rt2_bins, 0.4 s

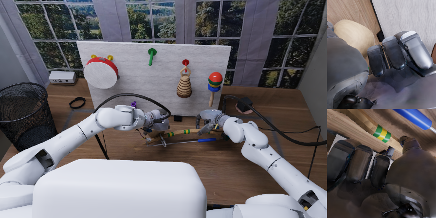R 577 -190 90, 3 27 -96, -100 5 -1, 15, tips -41 -156 224, -40 -180 224, -17 -149 123, 4 -150 118, 19 -160 112. L 594 7 94, 64 31 -71, 46 -89 2, 76, tips -80 117 225, -83 213 223, -34 144 125, -13 145 122, 3 152 114. Camera -144 -37 954, 71 0 -71, 0 -100 0

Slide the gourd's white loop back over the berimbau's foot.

0 128 128 128 128 128 128 255 128 128 128 128 128 128 128 128 128 128 128 128 128 128 128 127 128 127 128 128 128 149 128 128 128 128 128 128 128 128 128 128 128 128 128 128 128
